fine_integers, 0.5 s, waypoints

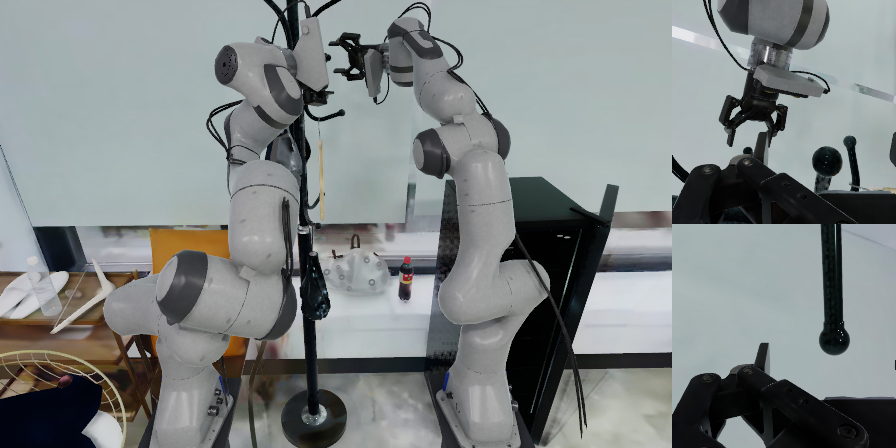R 736 -5 1527, 38 93 -3, -31 16 94, 88. L 368 3 1530, 82 -54 -19, -32 -16 -93, 87. Camera -749 -8 1703, 88 0 -47, -1 -100 -1
73557,-537,152674,373,19560,17658,8760,36797,300,153017,-13007,17021,-16783,8711

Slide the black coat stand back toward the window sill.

73159,816,152505,507,19568,17619,4723,37558,1037,152517,-12764,17112,-16570,4723
